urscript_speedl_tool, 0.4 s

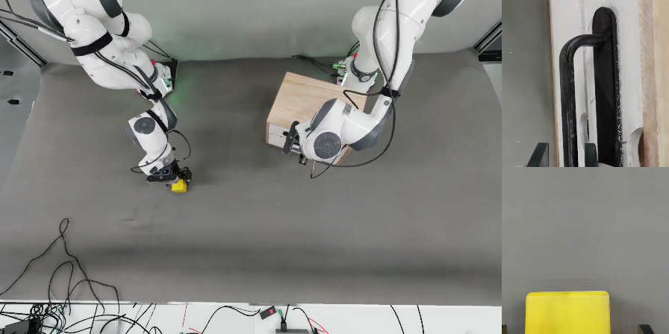R -364 1003 292, 1 95 -30, -100 0 -5, 83. L 183 882 406, 2 91 41, 35 -39 85, 23. Camera 1040, -4 94 34, 100 4 0

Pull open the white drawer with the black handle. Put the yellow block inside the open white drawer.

speedl(in_tool([-0.001, -0.001, -0.001, 0.00, 0.00, 0.00]), a=5) # right
rq_move(2) # right
speedl(in_tool([0.000, -0.001, 0.000, 0.00, 0.00, 0.00]), a=5) # left
rq_move(183) # left
